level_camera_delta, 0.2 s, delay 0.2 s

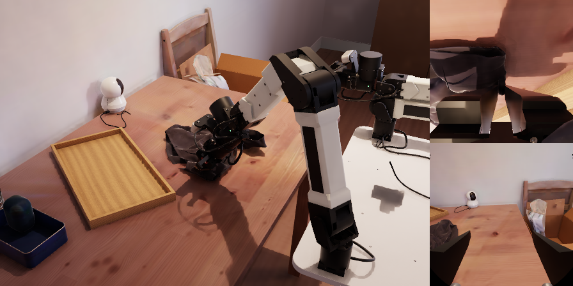R 305 553 1331, -88 6 47, 47 4 88, 88. L -39 693 1016, -55 80 25, -49 -7 -87, 9. Camera 717, 0 52 86, 100 -1 0

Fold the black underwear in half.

L557488514507451502491
